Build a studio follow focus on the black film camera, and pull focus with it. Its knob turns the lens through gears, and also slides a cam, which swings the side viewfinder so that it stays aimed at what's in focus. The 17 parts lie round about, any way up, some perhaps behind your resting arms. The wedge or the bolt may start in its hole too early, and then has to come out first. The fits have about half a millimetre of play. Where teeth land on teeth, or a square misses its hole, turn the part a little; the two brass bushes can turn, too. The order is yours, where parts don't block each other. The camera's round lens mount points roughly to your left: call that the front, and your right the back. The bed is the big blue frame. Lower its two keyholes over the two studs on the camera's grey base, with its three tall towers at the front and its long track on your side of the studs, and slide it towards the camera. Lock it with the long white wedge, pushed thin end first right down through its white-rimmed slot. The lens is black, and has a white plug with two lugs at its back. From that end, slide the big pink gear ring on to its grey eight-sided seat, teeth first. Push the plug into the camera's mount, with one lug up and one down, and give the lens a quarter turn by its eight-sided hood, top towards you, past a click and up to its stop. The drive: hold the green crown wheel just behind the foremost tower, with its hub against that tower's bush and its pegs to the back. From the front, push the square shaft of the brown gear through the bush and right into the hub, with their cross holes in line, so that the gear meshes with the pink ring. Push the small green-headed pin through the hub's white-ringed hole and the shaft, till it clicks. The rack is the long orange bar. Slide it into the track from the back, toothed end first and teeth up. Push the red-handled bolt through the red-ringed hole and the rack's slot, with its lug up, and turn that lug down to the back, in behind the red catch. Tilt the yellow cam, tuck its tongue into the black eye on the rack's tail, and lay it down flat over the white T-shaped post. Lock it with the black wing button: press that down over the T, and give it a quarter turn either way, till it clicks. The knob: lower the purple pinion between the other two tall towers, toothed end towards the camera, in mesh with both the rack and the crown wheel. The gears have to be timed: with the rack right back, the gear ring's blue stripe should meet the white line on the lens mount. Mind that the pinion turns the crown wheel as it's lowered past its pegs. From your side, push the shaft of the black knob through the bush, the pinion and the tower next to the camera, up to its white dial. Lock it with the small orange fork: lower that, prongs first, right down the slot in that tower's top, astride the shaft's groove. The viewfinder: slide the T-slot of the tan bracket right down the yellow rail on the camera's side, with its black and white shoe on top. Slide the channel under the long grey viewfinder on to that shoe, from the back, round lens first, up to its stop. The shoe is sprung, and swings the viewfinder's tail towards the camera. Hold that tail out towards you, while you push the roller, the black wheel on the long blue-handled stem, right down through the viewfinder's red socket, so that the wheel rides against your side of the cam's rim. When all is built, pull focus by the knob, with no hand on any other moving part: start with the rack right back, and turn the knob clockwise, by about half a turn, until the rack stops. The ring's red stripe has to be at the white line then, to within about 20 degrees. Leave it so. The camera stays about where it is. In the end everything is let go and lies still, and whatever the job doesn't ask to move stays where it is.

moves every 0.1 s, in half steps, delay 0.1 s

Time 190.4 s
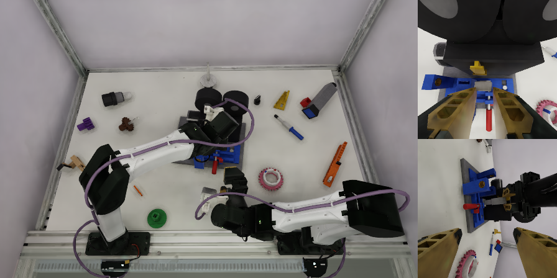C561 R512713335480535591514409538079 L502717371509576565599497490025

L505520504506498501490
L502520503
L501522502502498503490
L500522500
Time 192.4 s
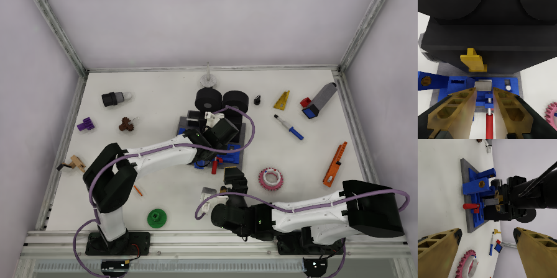C561 R512713335480535591514409538079 L502724371508575565599498490025

L493500500
L494498499
L496498501
L496498501
L496498501
L496498501
L496498501500500500514
L496498501500500500514
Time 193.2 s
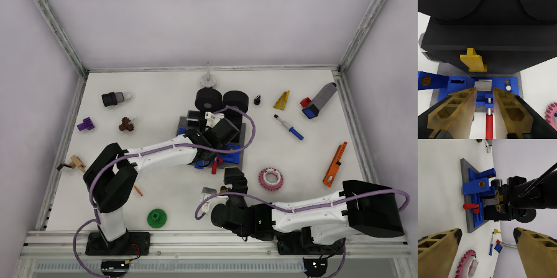C561 R512713335480535591514409538079 L502724371508575565600498490026

L497498499500500500513
L511494502501502494500
L514494503502502492500
L514494503502502492500
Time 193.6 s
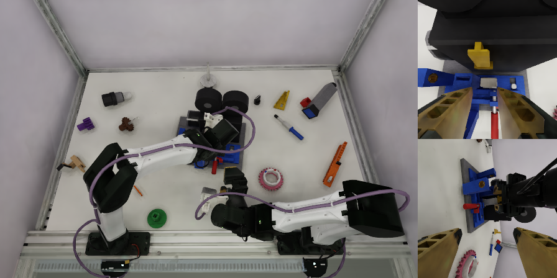C561 R512713335480535591514409538079 L499724370503576565600503491038

L509492496500502493500
L503488491499500496500
L501476480
L496466469498500497500
L503452467501502494500
L509440470503502491500
L511446481505500490500
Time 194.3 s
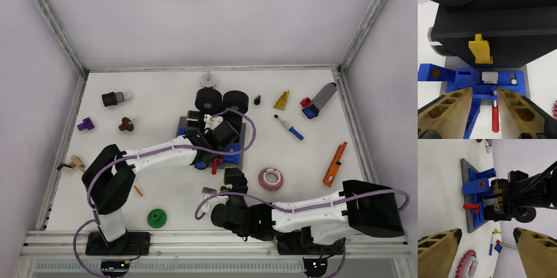C561 R512713335480535591514409538079 L499723367503577563599504490038

L507458488505500490500
L506466494503498491500
L504470495503498491500
L504470495503498493500
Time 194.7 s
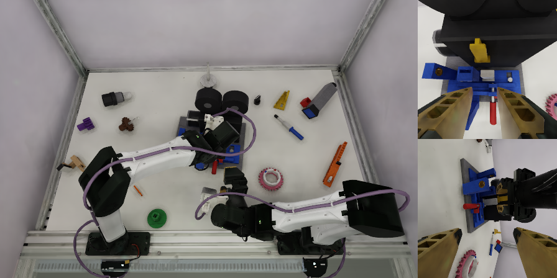C561 R512713335480535591514409538079 L500721366504577564599503490038

L504470495505500492500
L504472495503500493500
L505480497503500493500
L504492499
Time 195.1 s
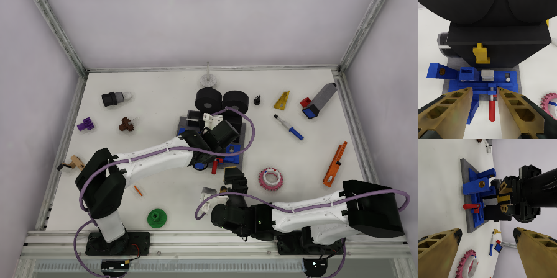C561 R512713335480535591514409538079 L500717365506576565600501490038

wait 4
L500504500
L500504500
L500504500
L500504500
L500504500
L500504500
R525510503494512506500 L502504499
R550520503489524509500 L502504499
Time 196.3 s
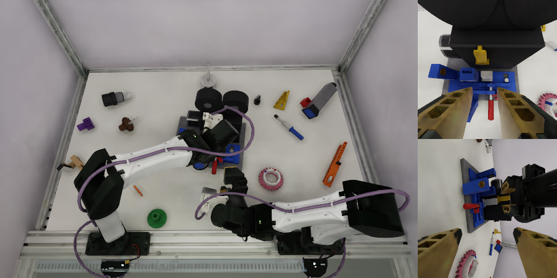C561 R512713335481536591514409539079 L500716365507575565600499490038

R569518507486534519492 L502504499
R581510511485540524492
R586498515485544531490 L500504500
R589494519486548533494 L500504500
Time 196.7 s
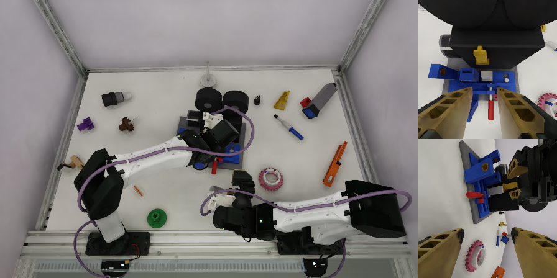C561 R521717335490542590524413543071 L500716365507575565600499490038

R587496517486548533493
R587502513484546530495
R586506511482544531500
R583506510479542530500
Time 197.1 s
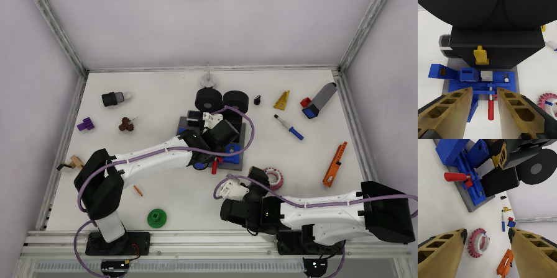C561 R533717338503548588545421541064 L500716365507575565600499490038

R583508510479542530500
R581510507478540529500
R580514505480540527500
R579516504479538526500
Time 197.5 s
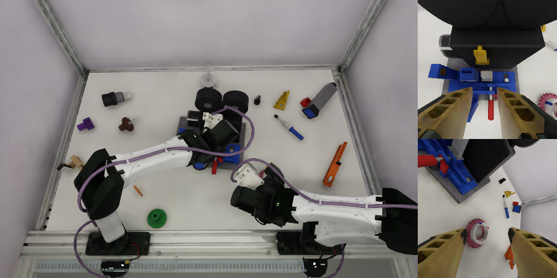C561 R545717340513557581565433536063 L500716365507575565600499490038

R579520504476538525500
R578522502476536525500
R577524500476534525500
R573526498476532525500
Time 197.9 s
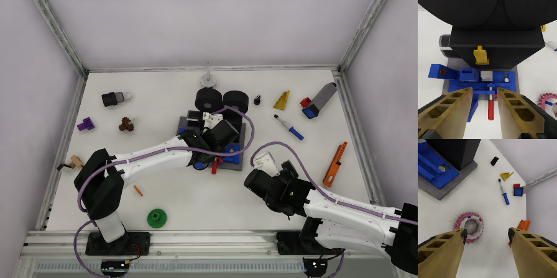C561 R557718343521566572581447525063 L500716365507575565600499490038

R559526495478526521500 L489502490499494510500
R545526492479518516500 L478500481499490517500
R535524492481512515500 L465498472499486527500
R533520493483512514500 L455490472501482531500
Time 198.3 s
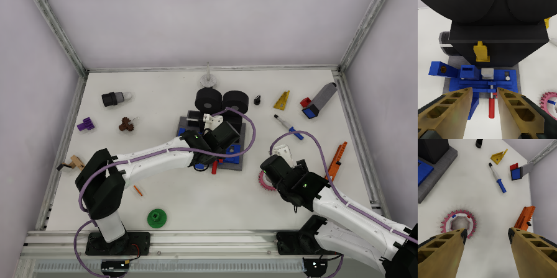C561 R567719344525574562590459513063 L500717363504577564600503491038

R541516497485516517500 L467466464508482535500
R546514501484520520500 L482446454515486538500
R540510503486516519500 L491444456517490537500
R537504505487516520500 L505446463522494531500
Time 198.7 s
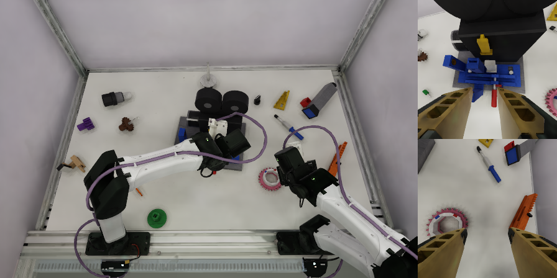C561 R575722344527581552594467503063 L500713357493575566599514495038

R536500508488518522500 L511454474528496525500
R534500509491516520500 L514462481527498520500
R539504508488518522500 L505498482527502528500
R546506508486522523500 L495532489528502536500
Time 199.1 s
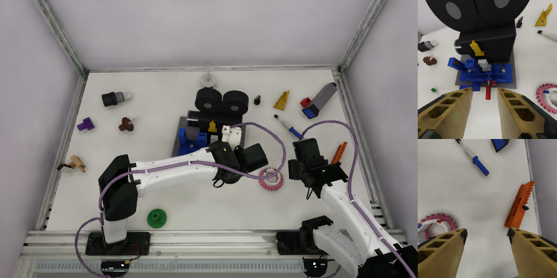C561 R583722345526586544596475490063 L507708352489567573598521495038

R533502510489518519500 L487536494525500534500
R534502509490518521500 L480554491525502539500
R538504507488520525500 L476558489528506539500
R535504506490518521500 L480542491525504531500
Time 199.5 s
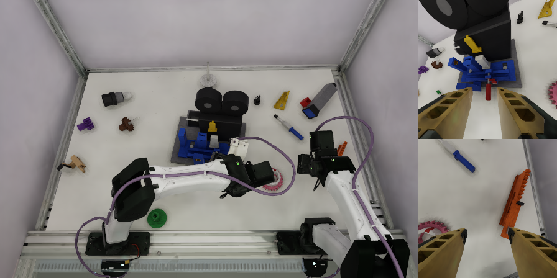C561 R592723346524591535596483477063 L507715349482559579593536495038

R537504505488520522500 L483548489526508533500
R540506503488524525500 L485548488531510533500
R533504503490520521500 L483536492527508528500
R533504503489520519500 L483538489526510529500
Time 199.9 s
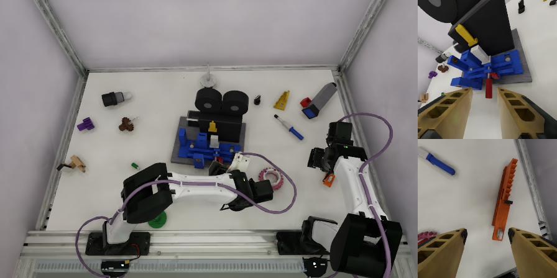C561 R601724347521594525592489462063 L505724347478549584586550494038

R527504501490518521500 L485530491526512526500
R534504504490520521500 L483530489526512526500
R522504500494514516500 L487520492521510522500
R512504500494510513500 L488516500516508518500
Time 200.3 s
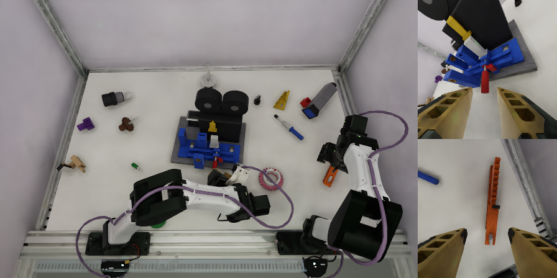C561 R608724349518597518587493452063 L504731345478540589580560493038

R512504500495508510500 L485510507514508515500
R517502501497510509500 L484512508512508518500
R516502502497508509500 L484512508510508520500
R507502500498506508500 L488506508509506518500
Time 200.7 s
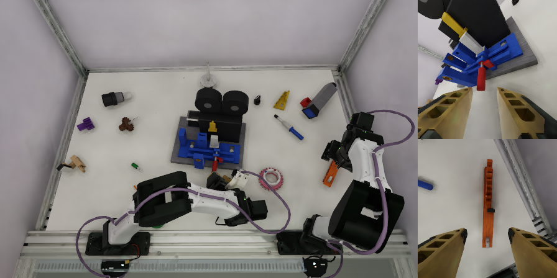C561 R611724349516597515585494448063 L503734344479537591579562493038

R499502498498504508500 L482502512509504518500
R495504496500502507500 L475498514509502518500
R495504496500502507500 L470498517508500519500
R495504496500502507500 L470494517508500516500
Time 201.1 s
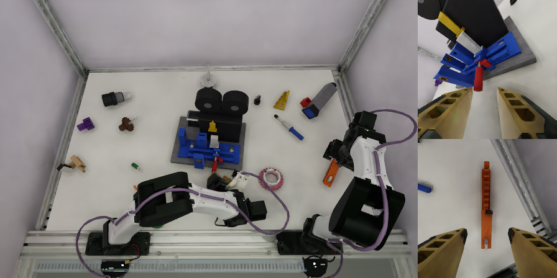C561 R612724350516598515585494447063 L503736345480536591577563492038

R495504496500502507500 L472492516508500516500
R495502496499502506500 L474490515508500516500
R495502496 L480488513509500513500
R496502498 L480486513509500513500
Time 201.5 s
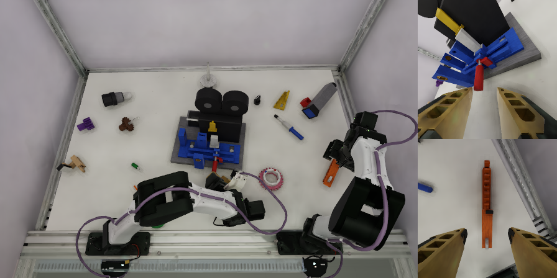C561 R611724349514598515585496447063 L502737345480536591576564491038

L480486513509500513500
L480486513509500513500
L482488509507500510500
L487490506505500508500
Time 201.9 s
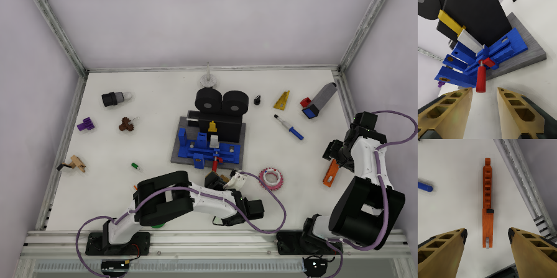C561 R611725349513598515584497446063 L501736346479534592575566493038

L494492502
L497494499
L497496499
L497498499
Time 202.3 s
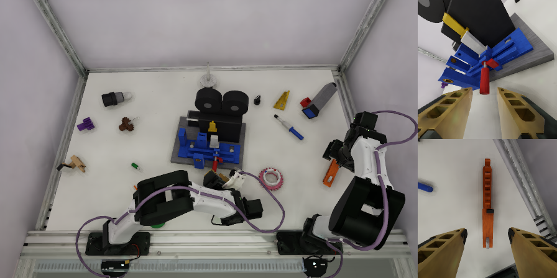C561 R611724349513598515584497446063 L500735347478531593573568494038

hold
hold
hold
hold
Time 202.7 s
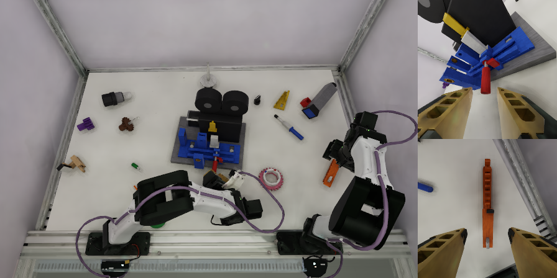C561 R611724349513598515584497446063 L499735347478531592572569494038

hold
L505500504
L507502507499500496500
L504504514
L504506517
L504508517500500493500
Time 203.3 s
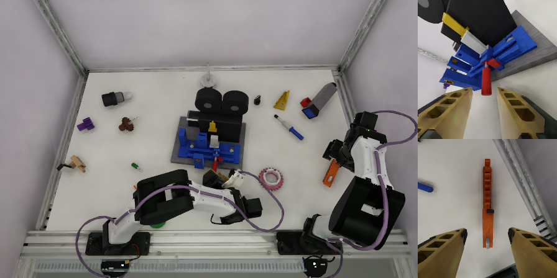C561 R611724349513598515584497446063 L499735348477531592571570494038

L502506513500500493500
L502502511500498493500
L503500508502498492500
L505500504502500492500
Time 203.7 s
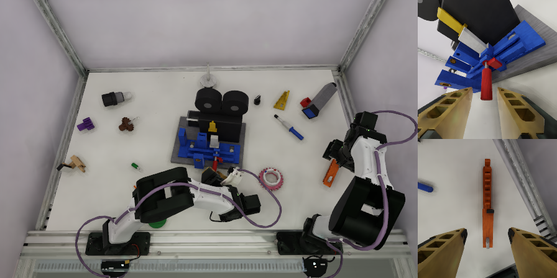C561 R611724349513598515584497446063 L497736350476531592570571494038

L508498502502500492500
L508498502502500492500
L508498502502500492500
L508498502502500492500
L507498500502500492462
L506498501500500493462
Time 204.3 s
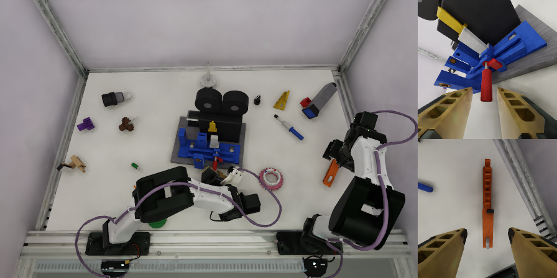C561 R611724349513598515584497446063 L498736350476531592571570495028

L503498501501500494484
L500498500501500497485
L500496500501500497486
L500496500501500497486
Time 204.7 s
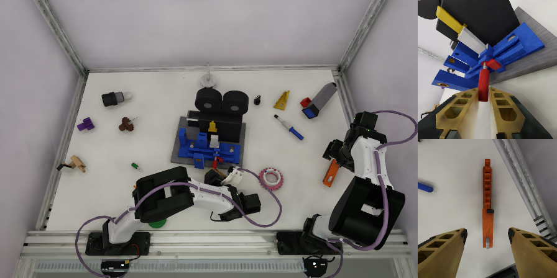C561 R611724349513598515584497446063 L498736350477531592572569495016

hold
hold
hold
hold
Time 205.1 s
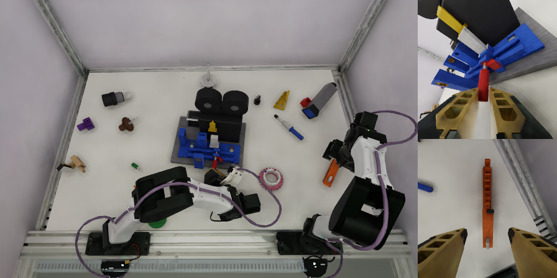C561 R611724349513598515584497446063 L498736350477532592573568495016

hold
L510502501496500486490
L519508500491498472490
L521506499490498459490
L522504500491500449490
L521504499490500444490
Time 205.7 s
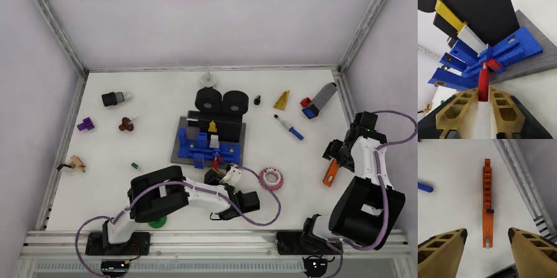C561 R611724349513598515584497446063 L499737350480537591580560493016

L523504499492502443490
L523502502493502442490
L523502502493502442490
L524500504493502442490
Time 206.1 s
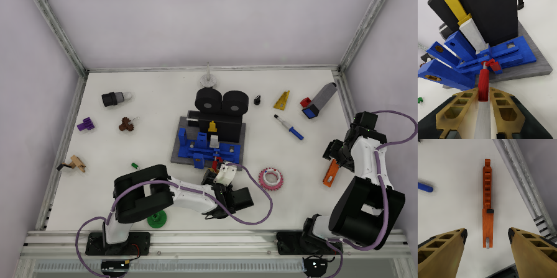C561 R611724349513598515584497446063 L499738349490545589592537491016

L525498503493502442490
L525496503492500441490
L527494501494500439490
L527492501493500438490
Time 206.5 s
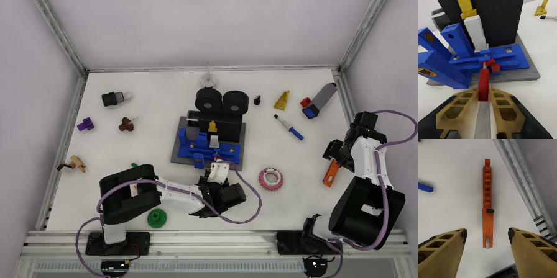C561 R611724349513598515584497446063 L500739349502549587598514490016

L527492501494500435490
L528488503492500433490
L528486503494500432490
L528484503493500431490
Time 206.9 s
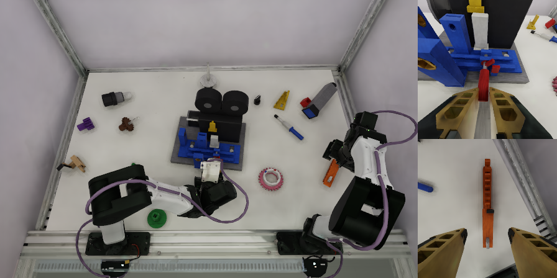C561 R611724349513598515584497446063 L502740349515550585599489490015

L530482502493500431490
L530478502495500429490
L528476503495500429490
L527476504496500431490
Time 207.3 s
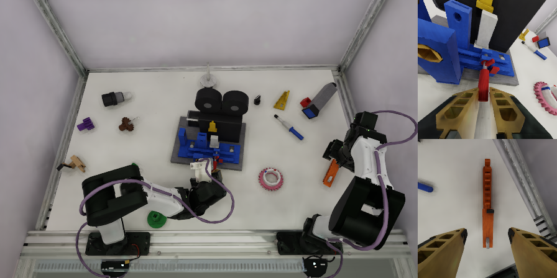C561 R611724349513598515584497446063 L503740348527548583593464491015

L524476504494502432490
L518482505495500448490
L514486507497500462490
L510492508500498474490
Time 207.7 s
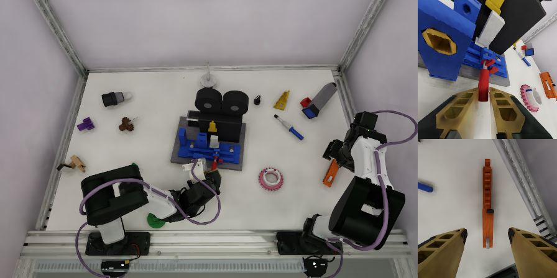C561 R611724349513598515584497446063 L505740348537544581583444493015

L506496506500498481490
L504498507500496486490
L504498507501496487490
L504498507501496487490
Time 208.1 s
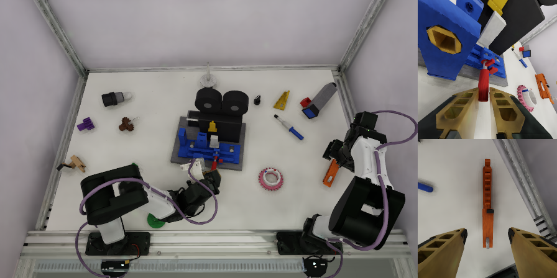C561 R611724349513598515584497446063 L505740348539544581580441493015

L504498507501498487490
L504498507502496489490
L504500507502496489490
L504498507502496492490
